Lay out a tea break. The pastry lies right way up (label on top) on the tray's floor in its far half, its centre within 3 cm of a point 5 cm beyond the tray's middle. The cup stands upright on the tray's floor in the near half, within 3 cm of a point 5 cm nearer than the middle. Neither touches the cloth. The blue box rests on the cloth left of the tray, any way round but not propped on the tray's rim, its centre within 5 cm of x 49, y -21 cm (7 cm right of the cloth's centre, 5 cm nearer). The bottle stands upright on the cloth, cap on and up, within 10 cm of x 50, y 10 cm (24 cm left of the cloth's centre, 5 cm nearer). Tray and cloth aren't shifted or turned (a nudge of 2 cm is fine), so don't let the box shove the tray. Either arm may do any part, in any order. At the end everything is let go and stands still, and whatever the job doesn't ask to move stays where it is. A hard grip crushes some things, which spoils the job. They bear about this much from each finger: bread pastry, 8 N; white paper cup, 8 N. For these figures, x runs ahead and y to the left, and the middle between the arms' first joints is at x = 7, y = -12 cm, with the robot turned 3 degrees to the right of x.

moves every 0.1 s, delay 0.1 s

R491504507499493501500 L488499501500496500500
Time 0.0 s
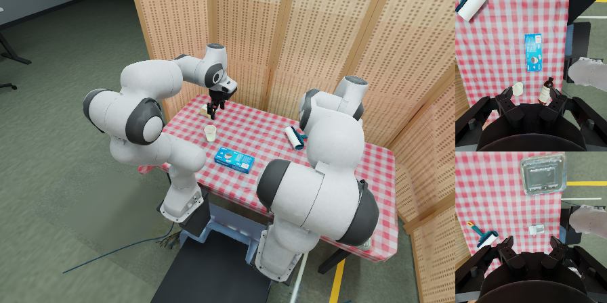C549 R592683409497600500451499413085e535597305 L483684468499600500453500412085e426597365

R481508513499486501500 L477498502500492500500
R471513521498479502500 L463497503500487500500
R464517527497475502500 L453496502500484501500
R461520530497473503500 L447496500500482501500
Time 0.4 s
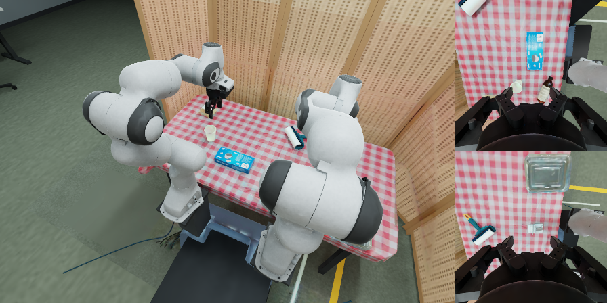C549 R586684412497600498466497406085e538596306 L477682471500600500461500408085e427598363

R461521532497472504500 L446497498500482501500
R462520532497471504500 L446498497500482501500
R463519533496471504500 L447499496500482501500
R462519533496471504500 L448500496500482501500
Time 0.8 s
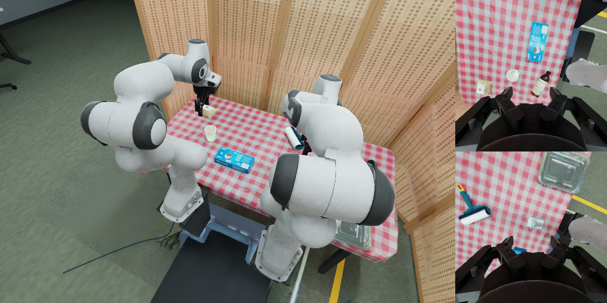C549 R575689419497600494493494400085e543593311 L462680473501600501477501403085e428600359

R462519533496472504500 L448500496500482502500
R461520534496472505500 L449500496499482502500
R461520533496472505500 L449500496499482501500
R461520534496472505500 L449500496499482501500
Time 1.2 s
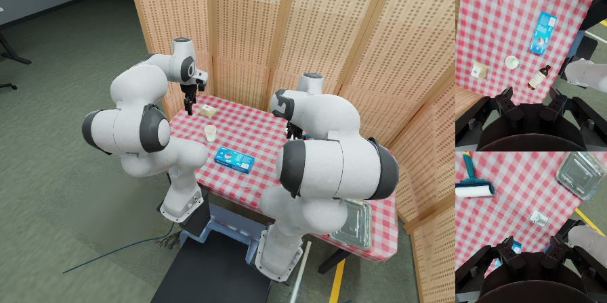C549 R564694427497599490521491403085e547590321 L448680474500600501494501400085e431601356

R461521534496472505500 L449498496499482501500
R461521534496472504500 L450497497499482501500
R460521533496472504500 L450495498499482501500
R460521533496471504500 L450495499498482502500
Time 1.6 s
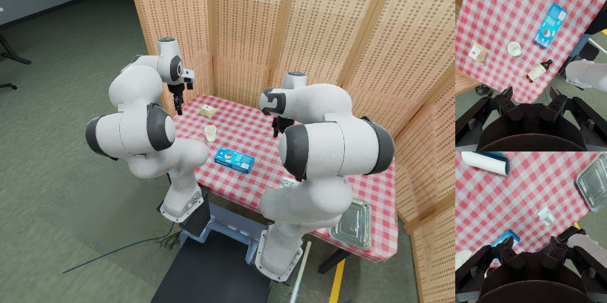C549 R553699435498599486548488413085e549589332 L434679474501600502512502401085e434601354

R461521533496471504500 L450495500498482502500
R462521534496471504500 L450496501497482501500
R463522534496472504500 L449497502497482501500
R463522534496472503500 L451498502497483501500
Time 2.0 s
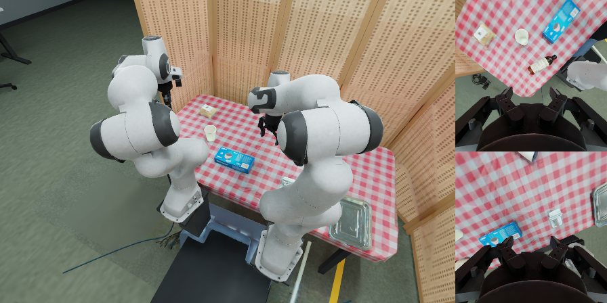C549 R542703443500599483570488430085e550589344 L421677475501600503529502404085e437601355

R464522534496471503500 L454498502497484501500
R464522534496471502500 L468499502497488502500
R464523534496470502500 L480501502497493502500
R465523534496471501500 L490502501497496502500
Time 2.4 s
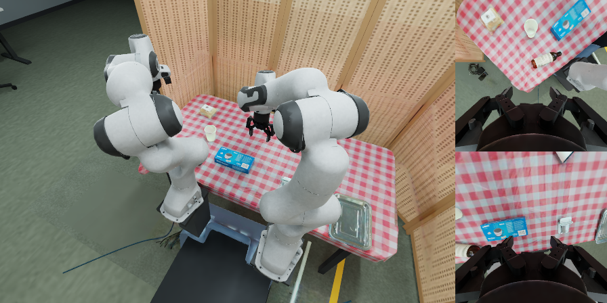C549 R531708451502598480587489452085e549591357 L411676476501600502540502408085e438599358

R465523534496471501500 L494502501497498502500
R465522533496471501500 L494502500498498501500
R465522533495470501500 L495501500
R465521532495470501500 L496501499
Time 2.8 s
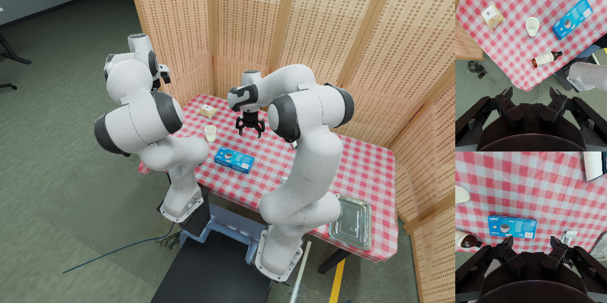C549 R520713459506598480597490479085e547595369 L410676476500600501541501409085e438598360

R465521531494471501500 L496501499
R465521531494471501500 L497501498
R465521531494471501500 L498500498
R464522532494471501500
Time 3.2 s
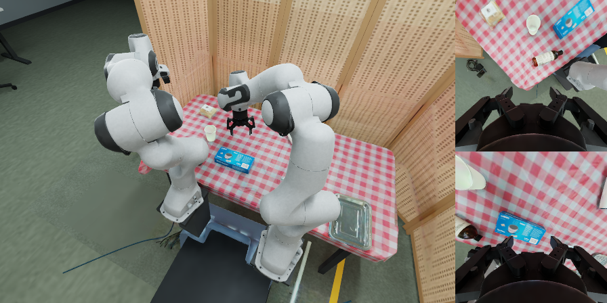C549 R509718467510597480599492507085e544601380 L409677476499600500542500409085e438598361

R464522532495471501500
R464522532495471500500
R464522532495471500500
R464522532495471500500
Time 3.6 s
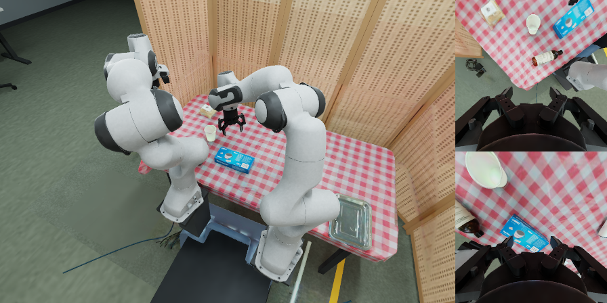C549 R499722474514597480593493535085e540609390 L409677476499600500542500409085e438598361

R464521532495472501500
R475517525495479500500
R478516523496481500500
R481514522496483500500
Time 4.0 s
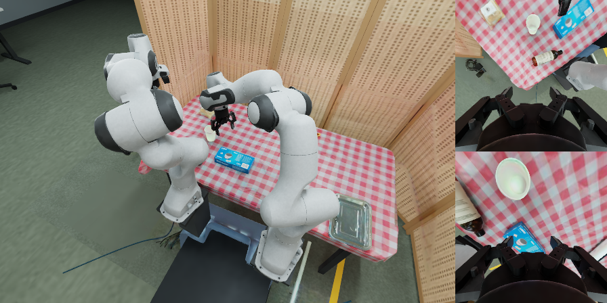C549 R490727481517597481583496556085e536617397 L409677476499600500542500409085e438598361

R481513520496483500500
R484511517497486499500
R486511514497488499500
R488510512498490499500
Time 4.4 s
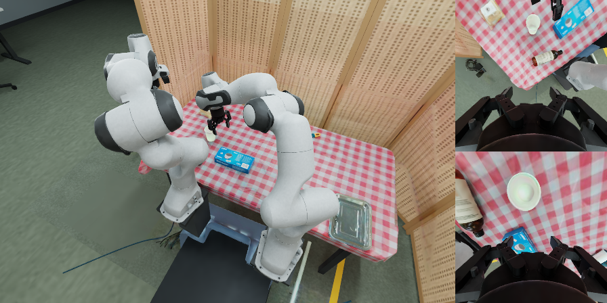C549 R485729485519597482574498567085e533623401 L409677476499600500542500409085e438598361

R490509511498491499500
R491508510498491499500
R492508509498492499500
R492508508498492499500
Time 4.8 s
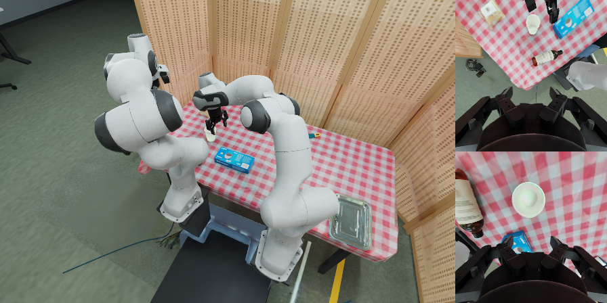C549 R482730487519597483569499572085e531627403 L409677476499600500542500409085e438598361

R492508508498493499500
R495507506498494499500
R497506505498496498500
R499505503498497498500
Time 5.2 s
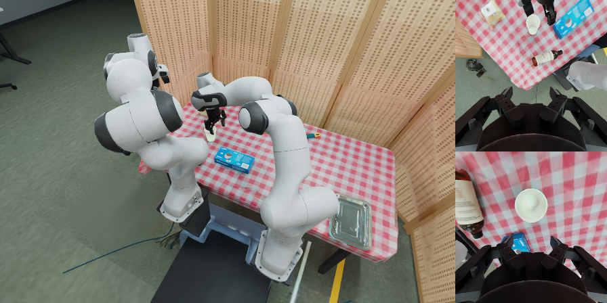C549 R480731489520597484566499575085e530629404 L409676476500600500542500409085e438598360

R500504502498498498500
R500504502499498498500
R500504502
R499504501
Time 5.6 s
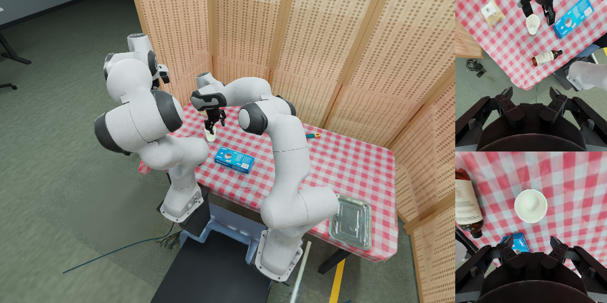C549 R480731489521596483565499576085e529631405 L409676476500600500542500409085e438598360

R499503501
hold
hold
hold
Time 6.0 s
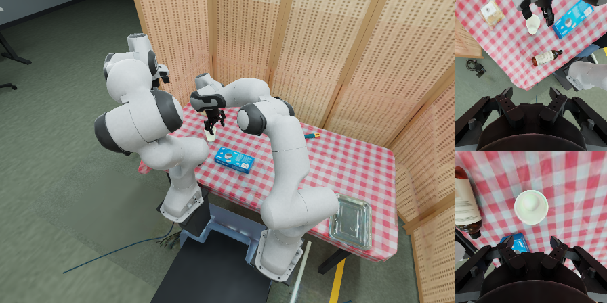C549 R480733490522596483564499576085e528632406 L409676476500600500542500409085e438598360

hold
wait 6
R495507502
R490514506
R484523512
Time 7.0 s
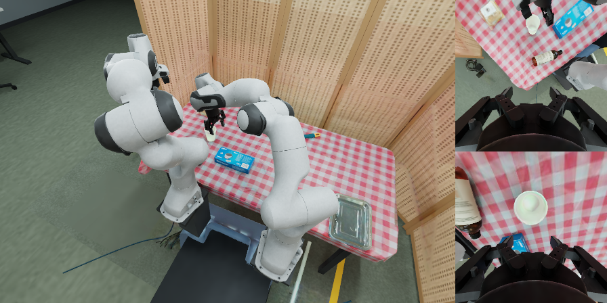C549 R480733490522596483564499577085e528634406 L409677476500600500542500409085e438598360

R479531517
R477535520
R476536522
R480531522
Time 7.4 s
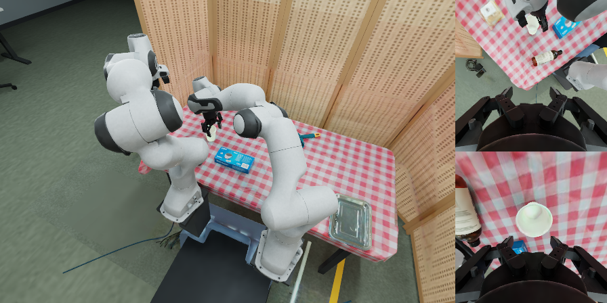C549 R474741492522596482564500577085e524643409 L409677476500600500542500409085e438598360

R483526521
R488517517
R493509513
R496503510
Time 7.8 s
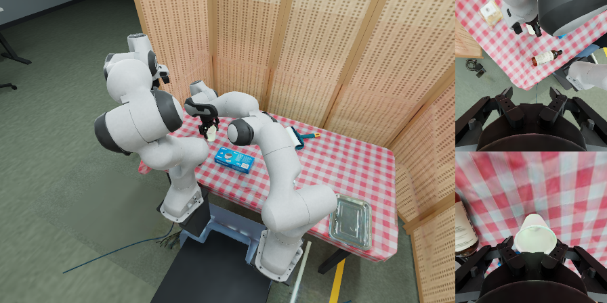C549 R470747496522596482565500576085e520654410 L409677476500600500542500409085e438598360

R498500508
R499499506501500500481
R499500505501499500481
R499501503501499500485
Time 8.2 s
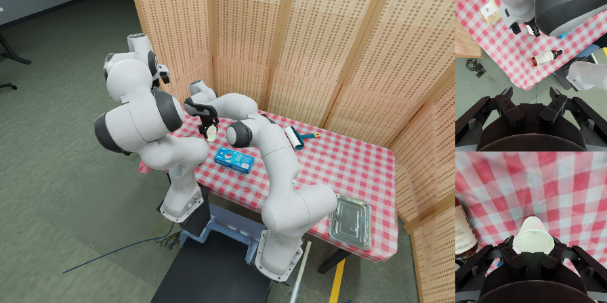C549 R470747497521596482565500576071e518657410 L409677476500600500542500409085e438598360

R499502502500500500495
R499502500
hold
hold
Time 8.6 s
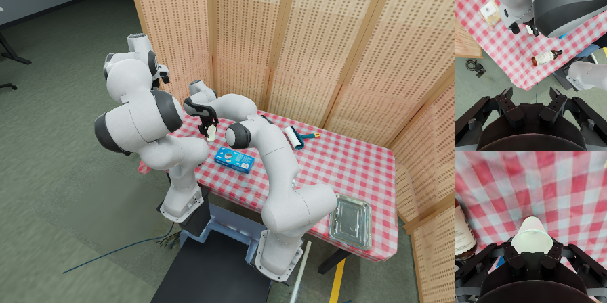C549 R470747498522596483564499577066e518658410 L409677476500600500542500409085e438598360

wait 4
R499494499
R499487499
R500476499
R500467499
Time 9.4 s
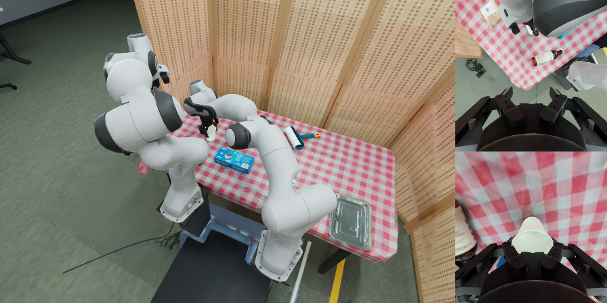C549 R470746498522596483565499576066e518658410 L409677476500600500542500409085e438598360

R500459499
R500455498
R500464497
R500475496
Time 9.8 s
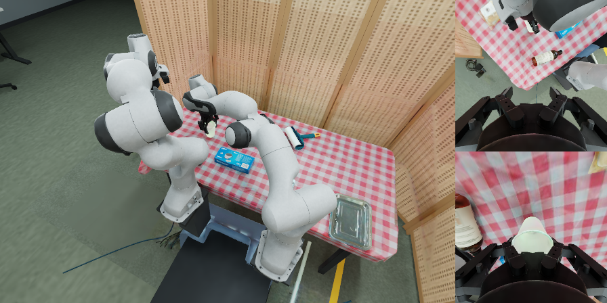C549 R469737499521596483565499576066e518656410 L409677476500600500542500409085e438598360

R500486495
R501492495
R501494495
R501494495
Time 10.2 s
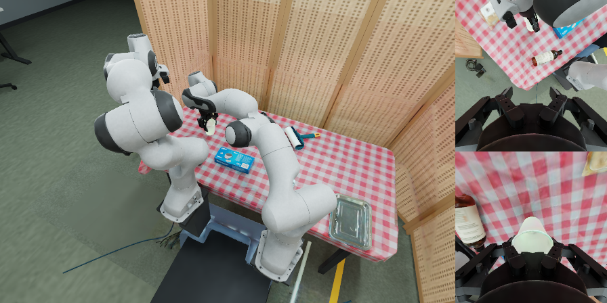C549 R469735499521596483565499576066e518654409 L409677476500600500542500409085e438598360

R501494496
R501494496
R501495497
R501497497
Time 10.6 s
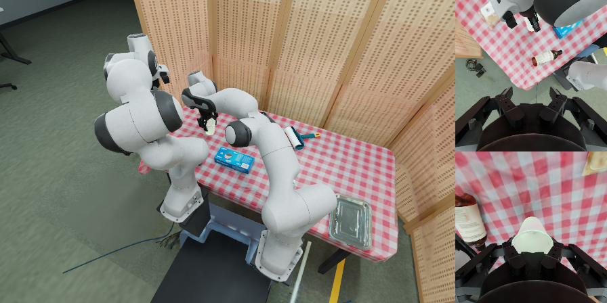C549 R469734498522596483564499576066e518653409 L409677476500600500542500409085e438598360

R502499498
R502501499
R502502500
R501502501
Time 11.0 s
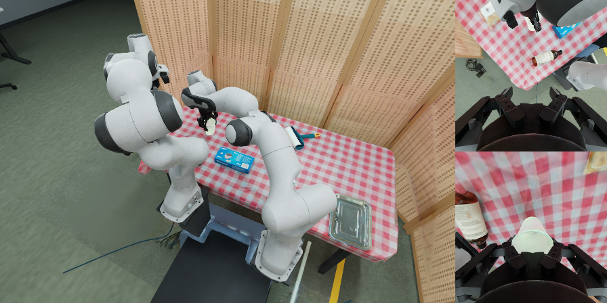C549 R470733497522596482564500577066e518652409 L409677476500600500542500409085e438598360

R499501502
R498501502
R497500502
R497500502
R498501503
R498501503
R499501502
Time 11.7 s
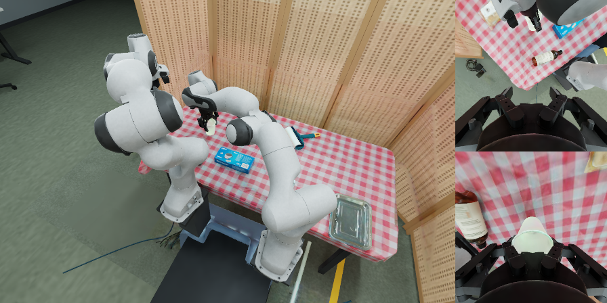C549 R470733497522596482564500577066e518652409 L409677476500600500542500409085e438598360

R499501502
hold
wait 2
R508500493501503500500
R517499485501506500500
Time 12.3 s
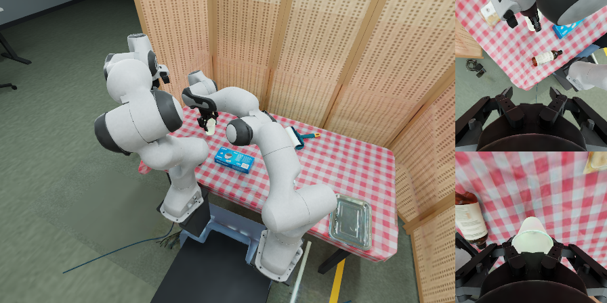C549 R469734498521596483565500576066e520650409 L409677476500600500542500409085e438598360

R529497474500509499500
R539493463498512499500
R543491457498512499500
R545490452498513499500
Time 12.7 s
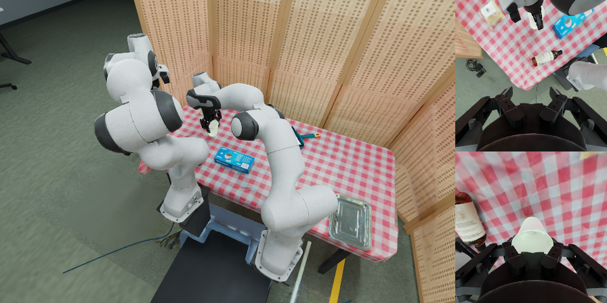C549 R476734494518596481573500568066e526640408 L409677476500600500542500409085e438598360

R545490449499513499500
R543491449499512499500
R543492448500512499500
R542492449500512499500
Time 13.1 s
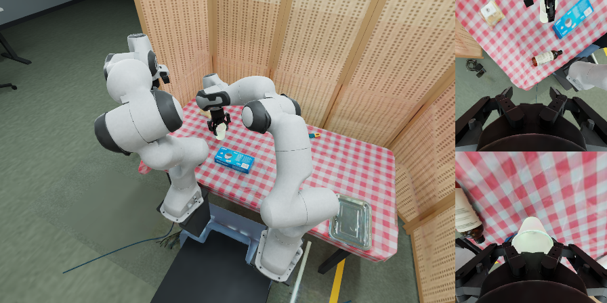C549 R487733484515596478582500558066e534625403 L409677476500600500542500409085e438598360

R541492450500513499500
R541492451500513499500
R541492452500513499500
R540492453501512499500
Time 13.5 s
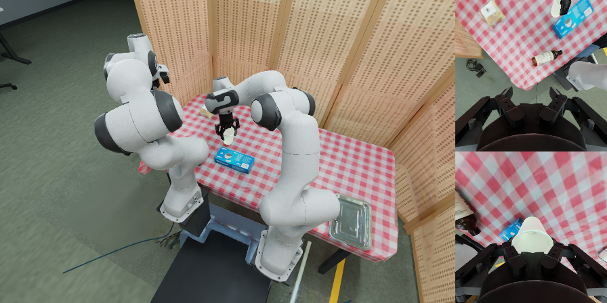C549 R499732473513596475589500545066e541614395 L409677476500600500542500409085e438598360

R539492454501512499500
R539492454501512500500
R538492455501512500500
R539493456501513500500
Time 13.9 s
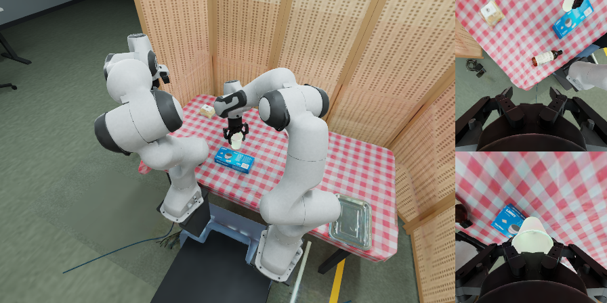C549 R509730462509596473594500533066e545606386 L409677476500600500542500409085e438598360

R539493456501513499500
R539493457501513499500
R539493457501512499500
R539493458502512499500
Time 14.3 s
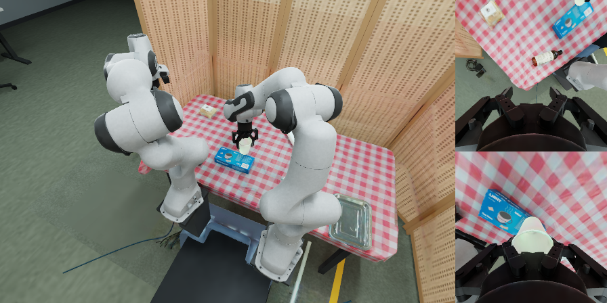C549 R520729452506596472598500519066e548599377 L409677476500600500542500409085e438598360

R538493459502512499500
R538493459502513499500
R537492458502513500500
R537493459501512500500
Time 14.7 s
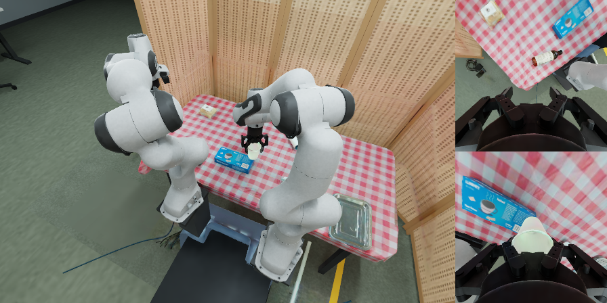C549 R531728442502596471600500505066e550594367 L409677476500600500542500409085e438598360

R537493459501512500500
R537493459502512499500
R536493461502511500500
R536493460502511500500
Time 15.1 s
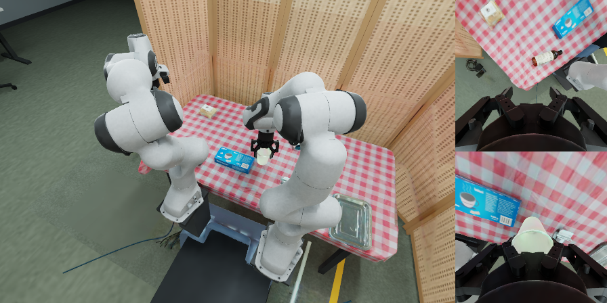C549 R542727432498596471600499491066e550591357 L409677476500600500542500409085e438598360

R536493460502512500500
R535494461502511500500
R535494461502511500500
R535494461502511500500
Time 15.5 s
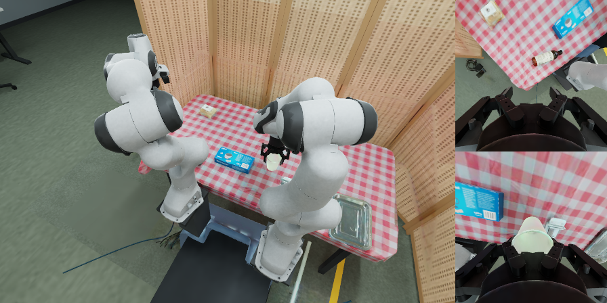C549 R553726422495596471597499477066e550589347 L409677476500600500542500409085e438598360

R534494462502511500500
R535495462502511500500
R534495462502511501500
R534495462502510501500
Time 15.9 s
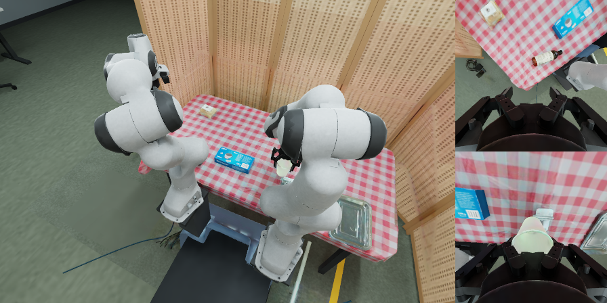C549 R563725412491596473593498463066e550588338 L409677476500600500542500409085e438598360

R534494461501510500500
R535494461501510500500
R535494460500509500500
R537494459500509499500
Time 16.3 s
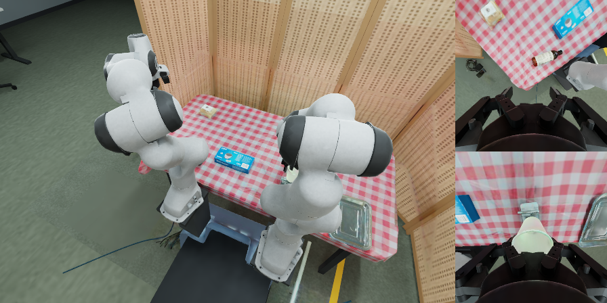C549 R573724403486596476586500449066e548589330 L409677476500600500542500409085e438598360

R537495458499509499500
R536495458499509499500
R536497457499509500500
R536498457499509500500
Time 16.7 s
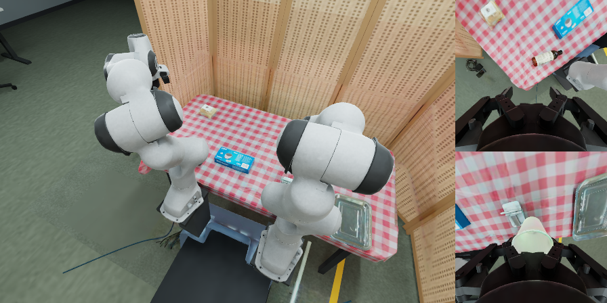C549 R584723394483596479578500438066e546590325 L409677476500600500542500409085e438598360

R535499458499508500500
R535501458499508500500
R534502459498509500500
R534503460498509500500
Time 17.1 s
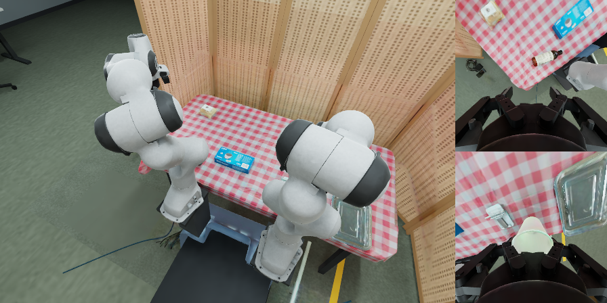C549 R595724383481596482569500427066e545590322 L409677476500600500542500409085e438598360

R534506461498509500500
R535508461499509500500
R536512462499509500500
R538515463499509500500
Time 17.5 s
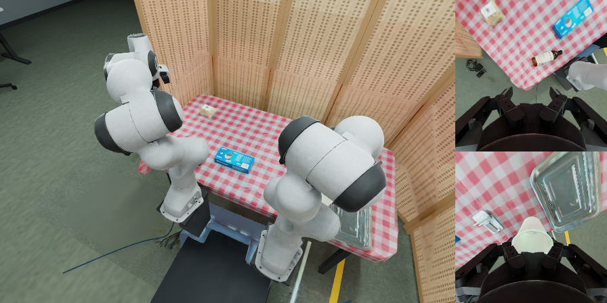C549 R604725373478597485558501418066e545590323 L409677476500600500542500409085e438598360

R538517464498508501500
R540518464497508501500
R541518464497508501500
R542519464497508501500
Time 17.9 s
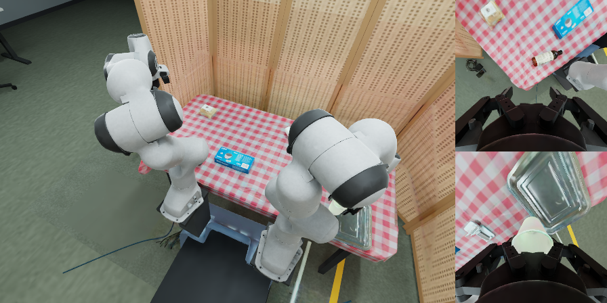C549 R614729364476597490546502411066e550589326 L409677476500600500542500409085e438598360

R541522464497508501500
R538524466497507501500
R529520474497504501500
R522523481497502501500
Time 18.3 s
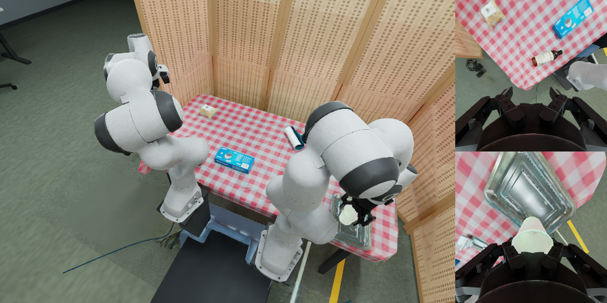C549 R623734355476597491535501406066e559589332 L409677476500600500542500409085e438598360

R516524488
R513525491499499501500
R511523492
R509518493
